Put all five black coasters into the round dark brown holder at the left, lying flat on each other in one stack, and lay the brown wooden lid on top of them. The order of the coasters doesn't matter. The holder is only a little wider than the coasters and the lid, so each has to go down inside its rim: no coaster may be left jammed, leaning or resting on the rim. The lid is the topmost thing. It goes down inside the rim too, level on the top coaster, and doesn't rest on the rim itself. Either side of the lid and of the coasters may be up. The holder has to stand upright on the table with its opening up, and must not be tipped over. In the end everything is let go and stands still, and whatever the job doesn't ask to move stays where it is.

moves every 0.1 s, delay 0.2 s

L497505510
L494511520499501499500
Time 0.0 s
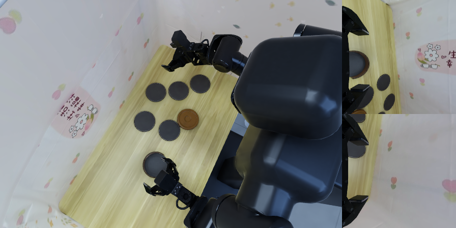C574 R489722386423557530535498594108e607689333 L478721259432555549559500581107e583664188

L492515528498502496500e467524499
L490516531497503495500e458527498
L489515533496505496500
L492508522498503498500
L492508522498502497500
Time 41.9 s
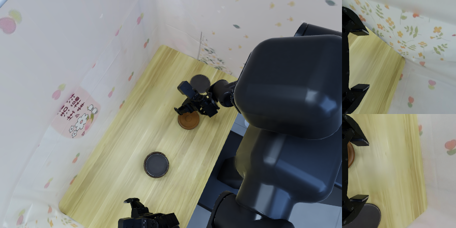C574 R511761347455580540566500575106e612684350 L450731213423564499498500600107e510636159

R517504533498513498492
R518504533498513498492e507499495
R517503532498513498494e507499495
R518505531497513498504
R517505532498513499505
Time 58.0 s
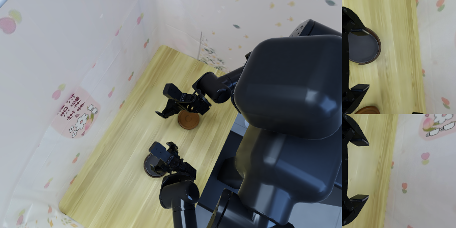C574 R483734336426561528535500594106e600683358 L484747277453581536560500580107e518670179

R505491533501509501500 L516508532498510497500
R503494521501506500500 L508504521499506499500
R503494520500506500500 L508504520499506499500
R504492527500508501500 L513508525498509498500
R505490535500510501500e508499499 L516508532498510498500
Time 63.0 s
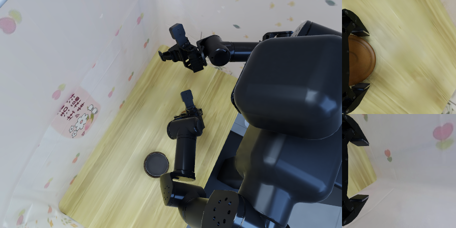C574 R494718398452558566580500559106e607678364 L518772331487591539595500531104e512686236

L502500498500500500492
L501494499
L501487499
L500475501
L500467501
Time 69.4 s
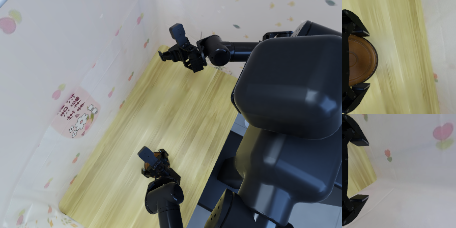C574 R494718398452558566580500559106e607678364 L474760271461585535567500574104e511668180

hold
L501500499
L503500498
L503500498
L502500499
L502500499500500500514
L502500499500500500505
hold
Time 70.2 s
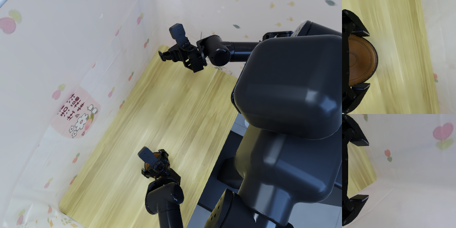C574 R494718398452558566580500559106e607678364 L474760271460585535567500574104e511668180

hold
hold
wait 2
L498492493
L496484487501502501500
L492483477502504502500
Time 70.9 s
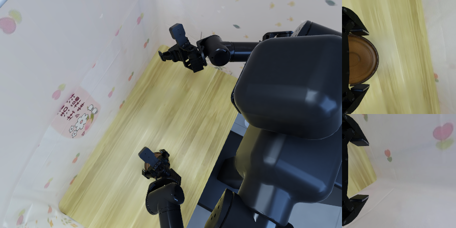C574 R494718398452558566580500559106e607678364 L475760270461585535567500574107e510667179

L493487471502504502500
L492489467501504502500
L493490468502505502500
L492492467502505502500
L494494468502504501500
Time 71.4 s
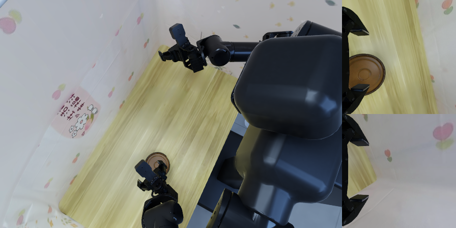C574 R494718398452558566580500559106e607678364 L471753257460582541572500570107e508654169

L496497479
L496498482500502501500
L496496484
L495497482500501501500
L497498487
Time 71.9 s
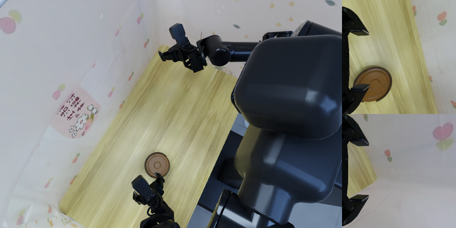C574 R494718398452558566580500559106e607678364 L469749246461580546576499565107e505642164

L498499489500501500500
L499499491
L498499491500501500500
L498499492
L498499492500501501500
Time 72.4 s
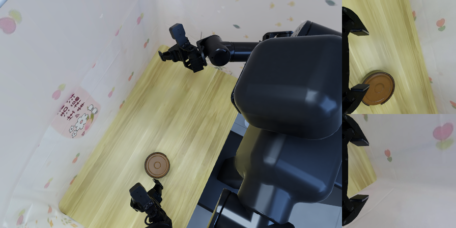C574 R494718398452558566580500559106e607678364 L467748240461579547577500564107e504636163

L499499492
L500501494
L500501497
hold
hold
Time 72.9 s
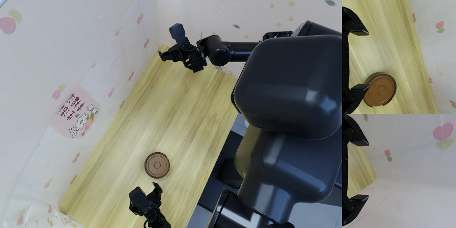C574 R494718398452558566580500559106e607678364 L467747238461579548577500563107e503634162

hold
hold
hold
hold
hold
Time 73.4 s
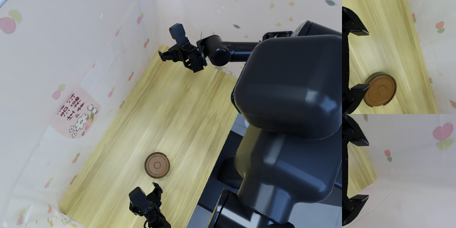C574 R494718398452558566580500559106e607678364 L467747237461579548577500563107e503634162

hold
hold
hold
hold
hold
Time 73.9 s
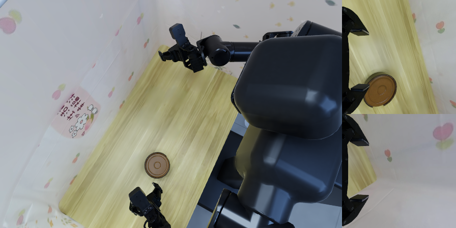C574 R494718398452558566580500559106e607678364 L467747237461579548577500563107e503634162

done
